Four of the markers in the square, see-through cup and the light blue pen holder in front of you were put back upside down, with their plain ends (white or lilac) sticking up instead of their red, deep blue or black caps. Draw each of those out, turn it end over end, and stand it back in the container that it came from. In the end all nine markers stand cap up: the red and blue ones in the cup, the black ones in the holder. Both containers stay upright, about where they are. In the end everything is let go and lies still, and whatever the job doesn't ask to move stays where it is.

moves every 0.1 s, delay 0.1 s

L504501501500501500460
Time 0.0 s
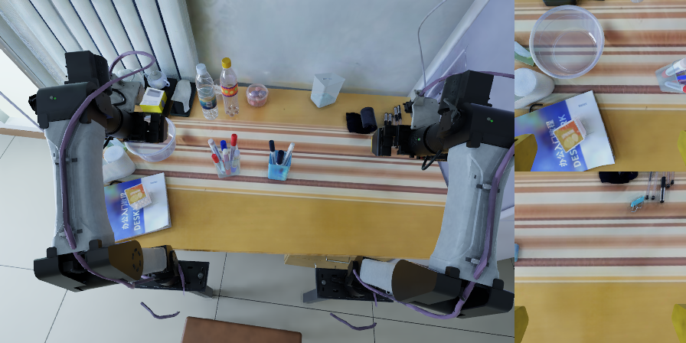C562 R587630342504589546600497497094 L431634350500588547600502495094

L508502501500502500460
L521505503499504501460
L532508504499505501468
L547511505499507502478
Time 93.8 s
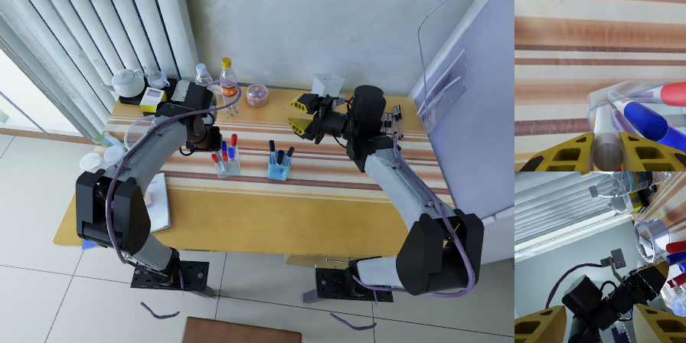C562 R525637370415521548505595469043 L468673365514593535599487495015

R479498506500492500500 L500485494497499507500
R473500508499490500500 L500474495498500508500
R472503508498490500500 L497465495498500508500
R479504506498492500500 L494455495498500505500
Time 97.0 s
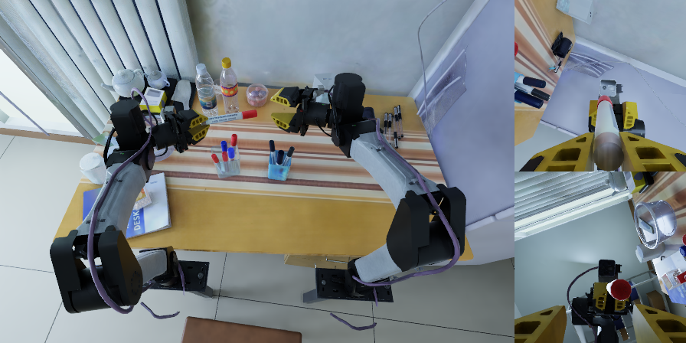C562 R514637373409520536509595469043 L471639362584516551494408539015

L502486495506502500500
L502487495506502500500
L502488495506501500500
L502488495506501500500
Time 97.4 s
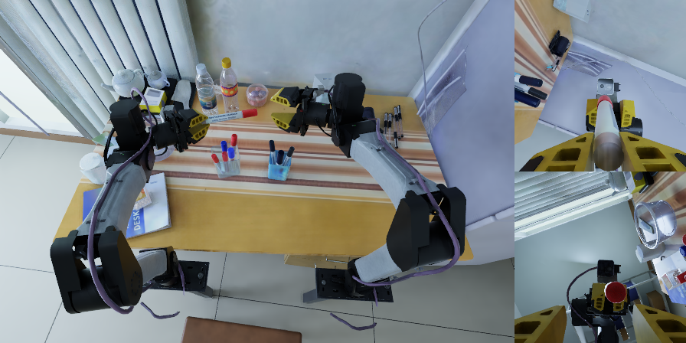C562 R514637373409520536509595469043 L471639362585515551494408539016

L502488495506501500500
L502488495506501501500
L502488495506501501500
L502488495506501501500
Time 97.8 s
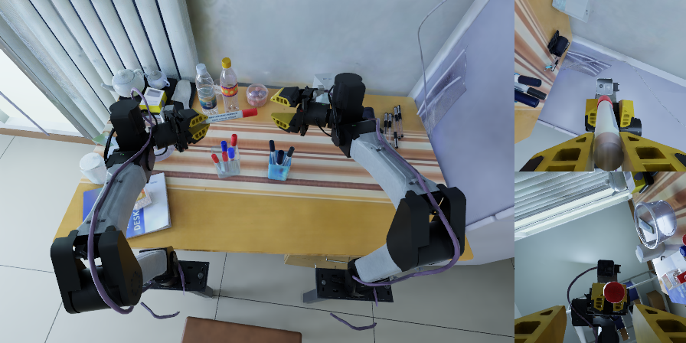C562 R514637373409520536509595469043 L471639362585515551493408538016

L502489495506501501500
L502489495506501501500
L502489495506501501500
L502488495506501501500
L502488495506501501500
L501490495505501501500
L501492497505501501500
L501493497504501501500
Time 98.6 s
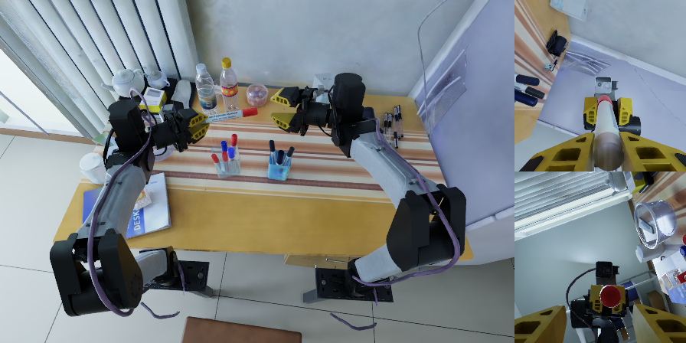C562 R514637373409520536509595469043 L471637361585514551493407537016

L501493497504501501500
L501493497504501501500
L501493497504501501500
L501493497504501501500
L501493497504501500500
L501495498503501500500
L501497499
hold
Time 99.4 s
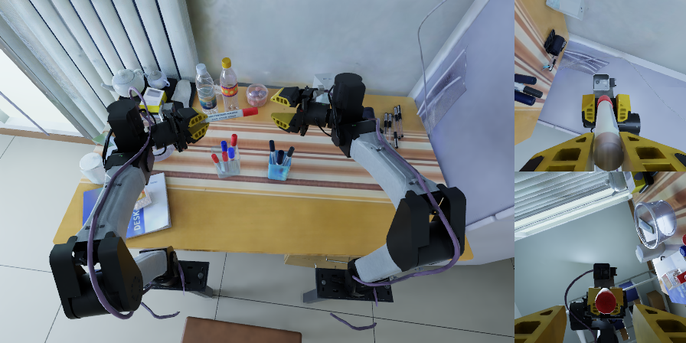C562 R514637373409520536509595469043 L472636361585513551494406534016

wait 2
R500502502500502500500
R499503505499504500500
R491505505499504500500
R485507505499504501500
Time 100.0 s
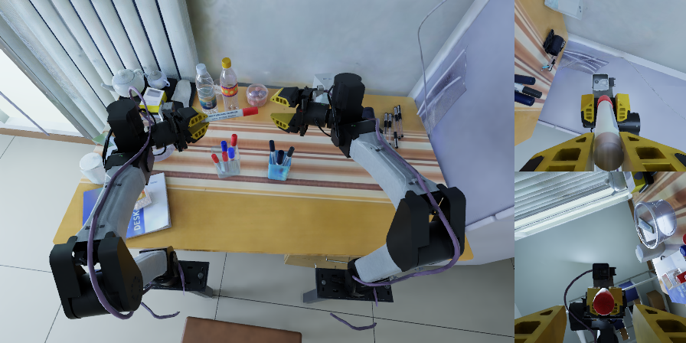C562 R512637373409521536509595469043 L472636361585513551494406534016

R478506503500503501500
R475505503500503501500
R478504499500501501500
R482502497501500501500
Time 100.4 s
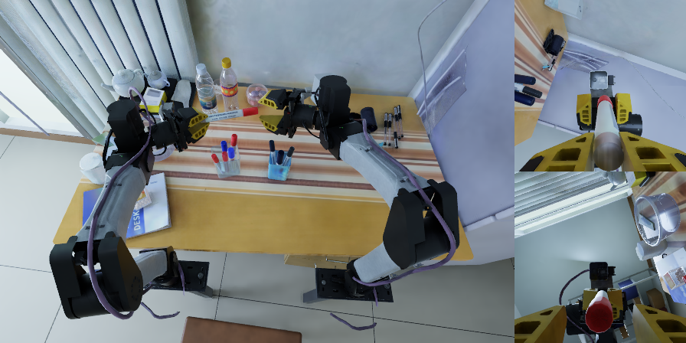C562 R503639372408521533510594469043 L472636361585513551494406534016

R490500499501501501495
R495499502501502501495
R499499504501503500492
R501500505500503500493
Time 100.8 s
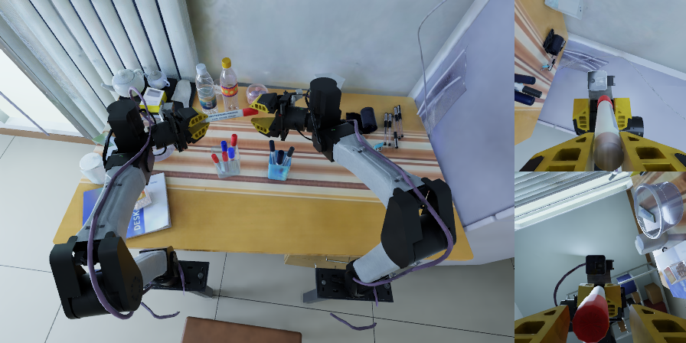C562 R500639370407520531510595469037 L472636361585513551494406534016

R502500505500503500500
R502500505500503500500
R502500505500503500500
R502500505500503500500
R502500505500503500500
R502500506500503500500
R501500505500503500500
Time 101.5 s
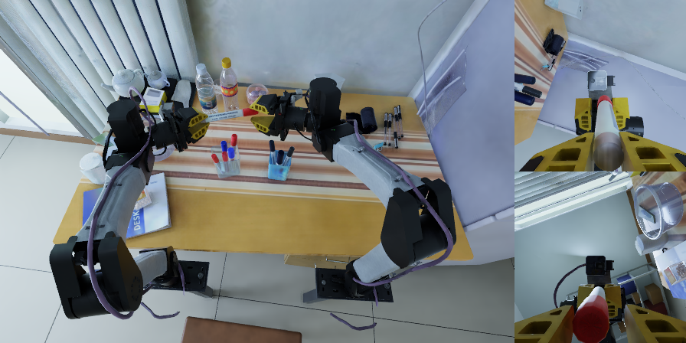C562 R500639370407520532510595469033 L472636361585513551494406534016

R501499504
R501498503
R501498502
R501498502
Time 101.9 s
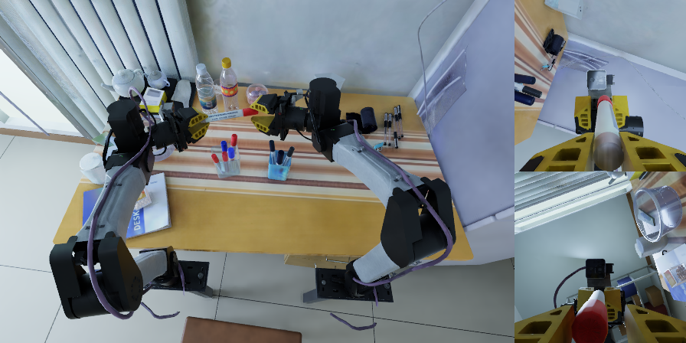C562 R500639371408521533510594468033 L472636361585513551494406534016

R501498502
R501498502
R501498502
R501498502
R500498501
R500498501
R500498501
hold
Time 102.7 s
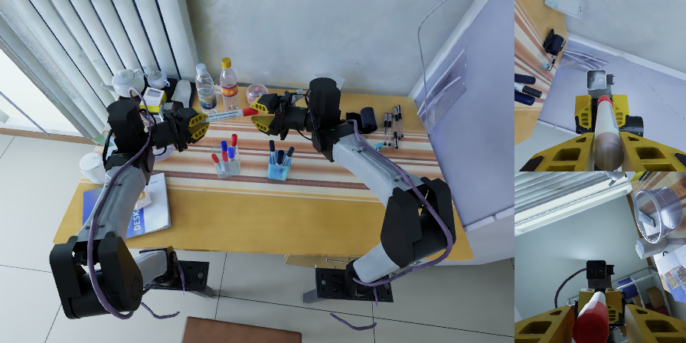C562 R500639371408521534510594469033 L472636361585513551494406534016

hold
R500498500501500501495
R500499500501500501495
R500500500501500500492
R500501499500500500492
R500502499500500500492
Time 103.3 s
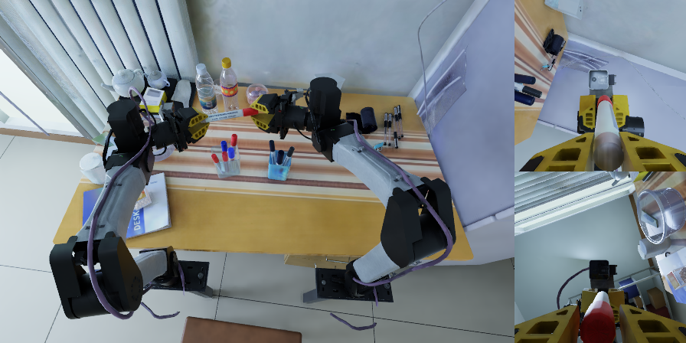C562 R500638371408519534509595470021 L472636361585513551494406534016

R500502499500500500492
R501502499500500500492
R501503499499500499493
R500503499499500499493
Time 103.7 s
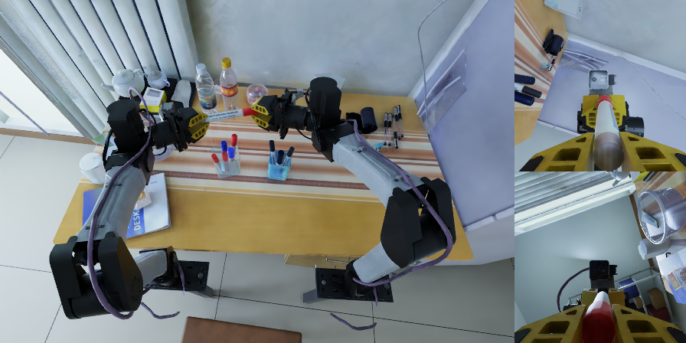C562 R500638371408519534509595470016 L472636361585513551494406534016

R500503499499500499495
R501503499499500499495
R501503499499500499506 L499500500500500500529
R501503499 L497500501500500500529
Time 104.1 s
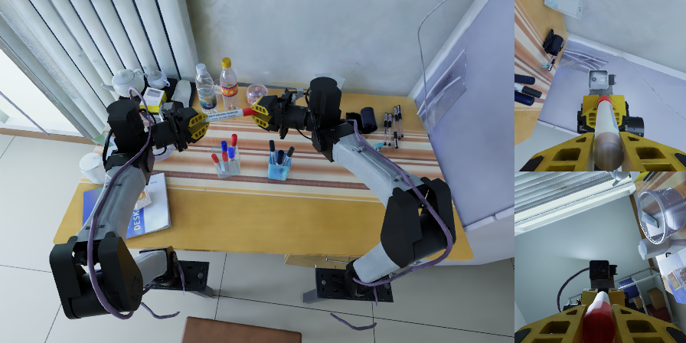C562 R500638372408519534509595470015 L472636361585513551494406534027

R503503500 L495500500500499500517
R505503502 L493500500
R507503501500500498500 L482501499
R506502500501500496500 L471501497500497501500
